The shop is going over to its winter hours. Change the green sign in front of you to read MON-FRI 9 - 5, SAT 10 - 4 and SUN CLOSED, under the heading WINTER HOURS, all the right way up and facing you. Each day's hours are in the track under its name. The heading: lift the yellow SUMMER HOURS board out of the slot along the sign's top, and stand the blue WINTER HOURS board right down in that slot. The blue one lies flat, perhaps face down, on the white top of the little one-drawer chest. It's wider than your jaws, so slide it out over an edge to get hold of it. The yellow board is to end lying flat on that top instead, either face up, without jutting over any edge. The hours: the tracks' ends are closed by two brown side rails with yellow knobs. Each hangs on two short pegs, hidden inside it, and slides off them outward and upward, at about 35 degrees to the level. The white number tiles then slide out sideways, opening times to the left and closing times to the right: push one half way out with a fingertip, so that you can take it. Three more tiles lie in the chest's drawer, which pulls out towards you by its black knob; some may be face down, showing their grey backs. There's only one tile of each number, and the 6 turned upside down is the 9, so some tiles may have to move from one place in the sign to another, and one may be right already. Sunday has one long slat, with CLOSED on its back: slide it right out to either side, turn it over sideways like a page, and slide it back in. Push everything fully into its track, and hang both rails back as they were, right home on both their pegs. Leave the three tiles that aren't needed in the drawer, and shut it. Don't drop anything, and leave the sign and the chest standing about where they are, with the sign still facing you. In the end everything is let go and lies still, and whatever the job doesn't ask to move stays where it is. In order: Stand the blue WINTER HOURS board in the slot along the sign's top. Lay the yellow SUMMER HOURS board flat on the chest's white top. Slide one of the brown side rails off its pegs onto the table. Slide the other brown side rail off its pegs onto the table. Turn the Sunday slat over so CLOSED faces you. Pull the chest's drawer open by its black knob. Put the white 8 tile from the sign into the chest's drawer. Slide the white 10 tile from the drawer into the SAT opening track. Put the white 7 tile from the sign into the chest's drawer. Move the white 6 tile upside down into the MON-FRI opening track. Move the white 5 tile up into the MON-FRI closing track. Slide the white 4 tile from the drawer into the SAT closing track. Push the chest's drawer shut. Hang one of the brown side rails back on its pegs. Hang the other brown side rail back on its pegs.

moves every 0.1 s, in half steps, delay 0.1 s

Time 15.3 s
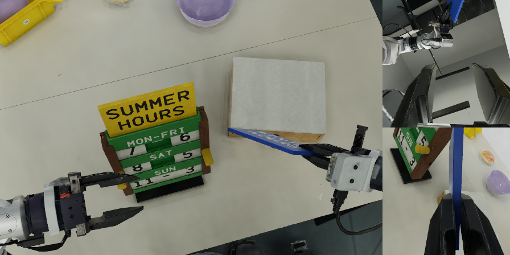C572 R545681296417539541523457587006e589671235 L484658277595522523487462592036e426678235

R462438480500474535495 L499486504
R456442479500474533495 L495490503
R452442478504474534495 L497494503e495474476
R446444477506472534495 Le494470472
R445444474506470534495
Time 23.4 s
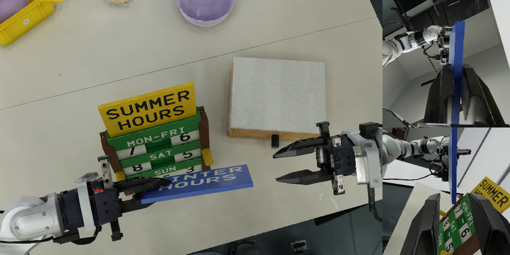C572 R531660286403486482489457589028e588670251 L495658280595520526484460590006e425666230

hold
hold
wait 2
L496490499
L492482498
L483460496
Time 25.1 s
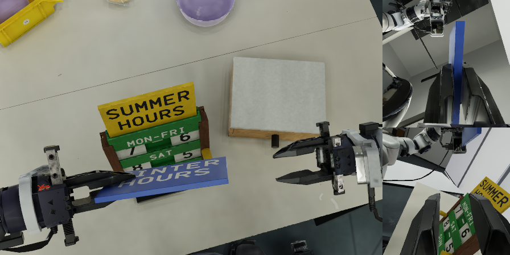C572 R531660286403486482489457590028e588670251 L485634277595518526484458589006e427658233

L499506506
L499506504
L500504502
hold
L500500502e500500500
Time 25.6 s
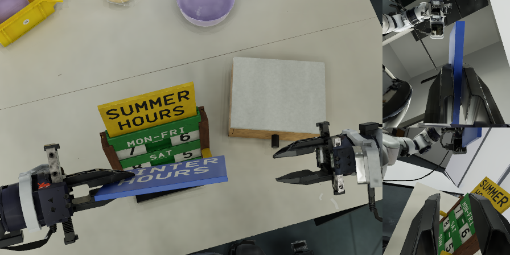C572 R531660286403486482489457590028e588670251 L485635277595520526484459590006e427658234

L500496500499500496496e500500500
L502490500500500492496e500502498
L505482497501502488496e499502498
L506470491502504482496e500500498
L506464493501504478496e500500498
L503458495502504474496e500500498
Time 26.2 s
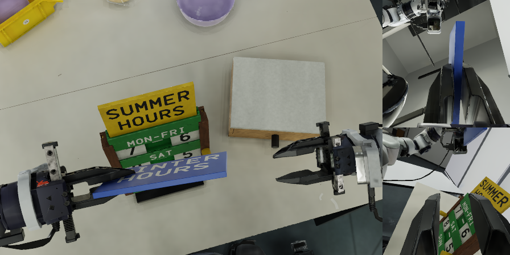C572 R531660286403486482489457590028e588670251 L486632278596512526481461590006e427658234

L503452495501504469496e500500498
L499444494500504465496e500500498
L495438495499502463496e500502498
L491432496498502458496e500502500
L484428498495502453496e499502498
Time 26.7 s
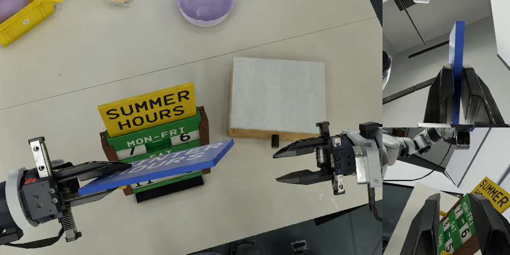C572 R531660286403486482489457590028e588670251 L485621277596489525472466590006e427658233

L476422498494502449496e499502498
L467418502493502445496e499502498
L457416506489500442496e499502498
L446416510486498437496e499502496
L433420515483498436496e499502496
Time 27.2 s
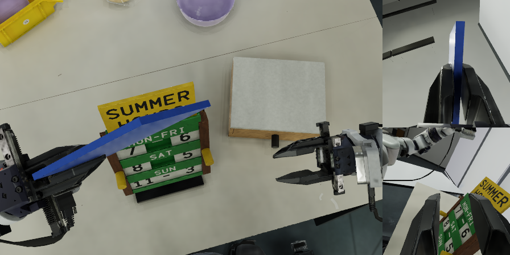C572 R531660286403486482489457590028e588670251 L478604279585455528462485591006e427658233

L423424520479498433496e499502498
L411430526476498430496e499502498
L401440534472498427496e499502498
L392452540468500426496e499500496
L386466544465502426496e499500498
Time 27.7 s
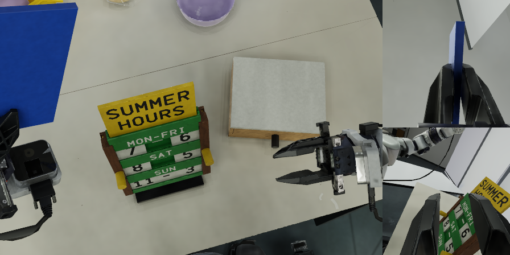C572 R531660286403486482489457590028e588670251 L460591286553427542460522589006e427659233

L382482552458502426496e499500498
L384498554456504426496e499502498
L385518558452506427496e499502496
L391536560450510426496e499502496
L401554560448514426496e499502496
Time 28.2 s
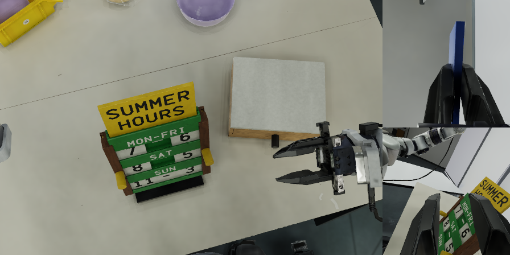C572 R531660286403486482489457590028e588670251 L434592299513428568485567573006e427659232

L414568559448516428496e499502496
L431582557445520429496e499502496
L448592551445524429496e499500496
L467600543445530431496e499502496
L487602536447534431496e499502496
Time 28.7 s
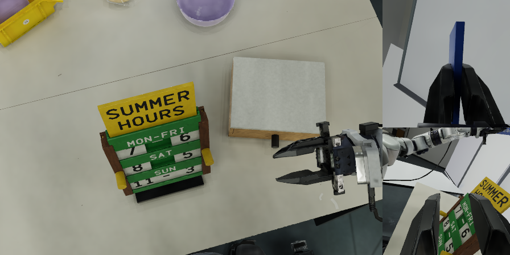C572 R531660286403486482489457590028e588670251 L418611312492463592535586537006e427659232

L506600528450538434496e499500496
L525590516454542435496e499500496
L539588509455544438496e499500496
L553578501457548438496e499500496
L564564489461550439496e499500496
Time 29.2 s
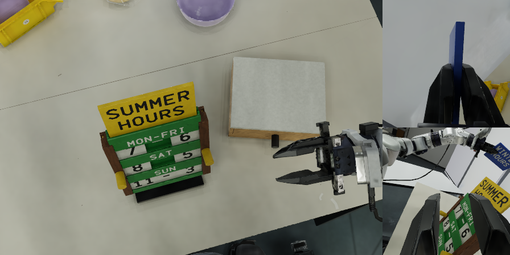C572 R531660286403486482489457590028e588670251 L422634317512500599577564491006e427660231

L571550480465552440496e499500496
L577532469471552443496e499500496
L579520462474552444496e499500496
L579508455478554447496e499500496
L576492449484554449496e499500496
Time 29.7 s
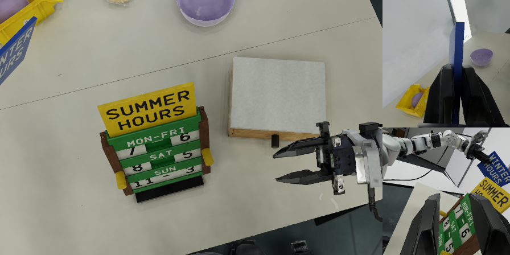C572 R531660286403486482489457590028e588670251 L438645311549512586584520449006e426660230

L569480445488552450496e501498496
L563472443489550452496e501500496
L555466441492548455496e500500498
L549462442494548457496e500500498
L541458440497546460496e500500498
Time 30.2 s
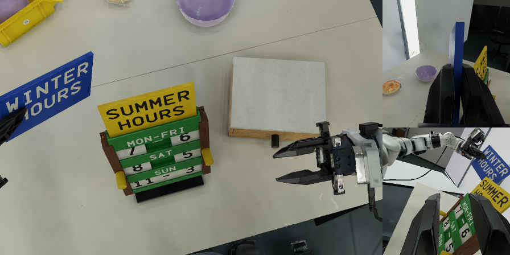C572 R531660286403486482489457590028e588670251 L450641300577498564563488423006e426660230

L532456444501540463496e500498498
L527458447502536467496e499500496
L526456443504538468496e500500498
L526454443507538471496e500500500
L519460449506532475496e500500498
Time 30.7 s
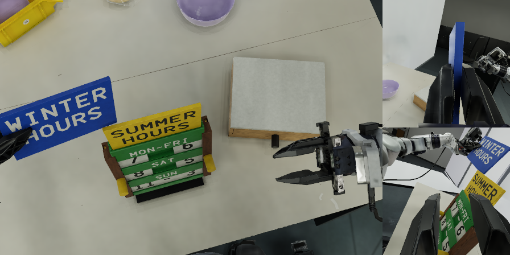C572 R531660286403486482489457590028e588670251 L454635291587479545539474412006e426660230

L513466462505524481496e500498500
L509474471503518486496e500498500
L505480481504512491496e500498500
L503486486503506495496e500500498
L504488491505504497496
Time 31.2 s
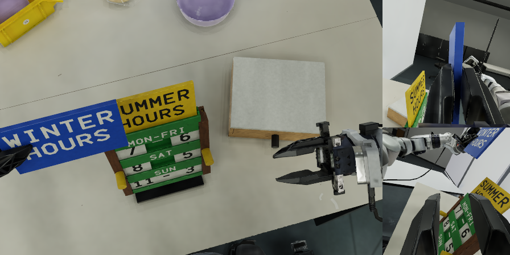C572 R531660286403486482489457590028e588670251 L456631287589472536528472408006e426660230

L504488491505504497496
L504488491505504497496
L504490491505504497496
L504492493
L503494495
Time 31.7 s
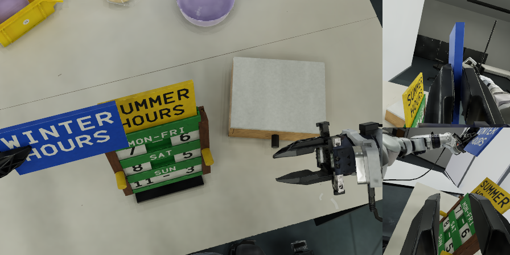C572 R531660286403486482489457590028e588670251 L456630286589470535527472408006e426661230

L501496496
hold
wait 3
R492504508494498501500 L504510501
R486506515487498501500 L508518502
R471512536474496504500 L519540505
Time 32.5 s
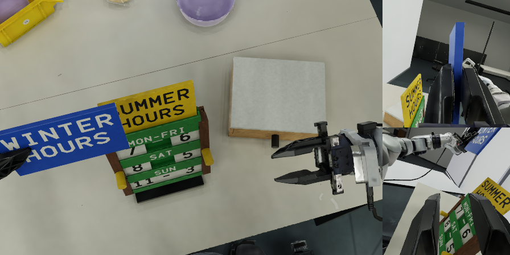C572 R529660287403487480487458590028e587671254 L456632286589470535526471408006e426662229

R463520553462498505500 L528550503
R460528562456498504500e480540555 L537556501506502501496
R464544563448500502500e480564549 L540550497512500503496
R466546556453498497500 L537550499510500502496
R460538556456498495500 L533544500510500502496
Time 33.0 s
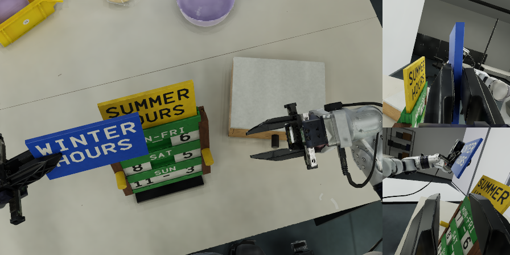C572 R521663296405476480484481597028e582675264 L462647288589470535526470408006e425671227

R455534559457496498500 L526536502508500502496e499544504
R464528545468496496500 L518528502e500544508
R470526540472498497500 L508512500
R473520537474498498500 L504502499502498507496
R469516534475496500500
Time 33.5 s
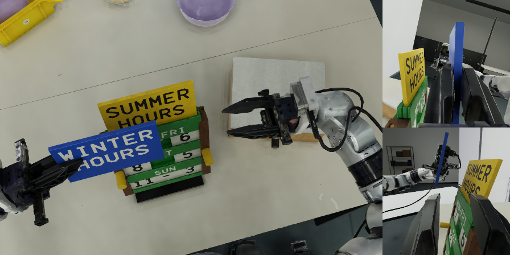C572 R513668305406471484482505598028e576680272 L465652288589468534525472407006e425678227

R474514529480496499500 Le502522511
R483510519488498499500 Le503526513
R486508515490498500500
R487504513492498500500 L497502503
R485502513491498502500
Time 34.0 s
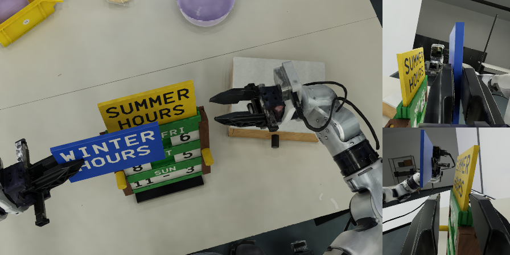C572 R510670310406470487481517597028e572682276 L466652288589470534526473407006e425680228

R485502511492498500500
R485502511492498500500 Le505524514
R485500511491496502500 Le505526514
R488498507495498503500
R491496502
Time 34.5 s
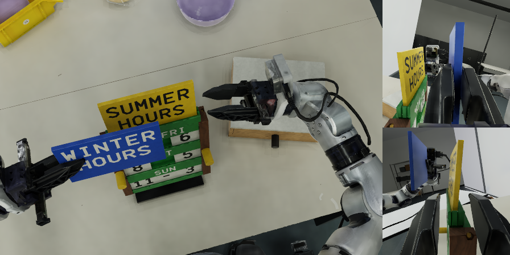C572 R508672312406469488480523595028e570683278 L465652288589470534526473407006e425683229

R495494497
R495494497
R495494497
R495494497
R497494497
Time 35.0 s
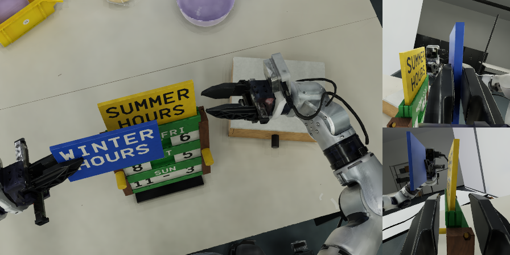C572 R507672312406468488480523595028e569684278 L465652288589470534526473407006e425683229

R499494498
R499496498
hold
hold
hold
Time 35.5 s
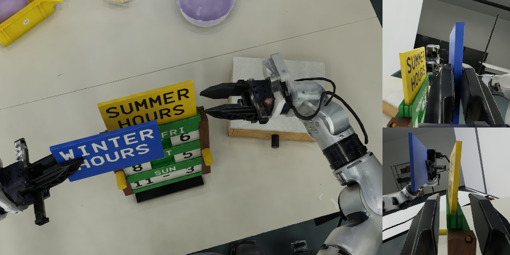C572 R507671312406468488480523595028e569683279 L465652288589470534526473407006e426683229

R492496498
R486492497
R473486493
R463482493
R461484491 Le504514509
R465488491 Le504516509
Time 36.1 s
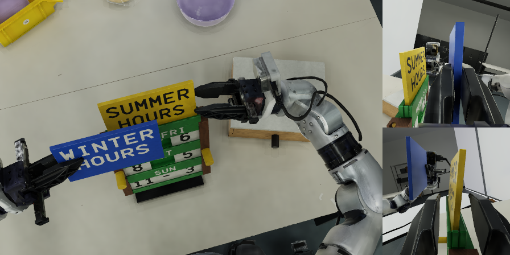C572 R501668311406468487480522595028e567683280 L465652288589469534526473407006e426684230

R472492495499498498495
R476494496499498498495
R486500499
R494504501
R498502500498500500475
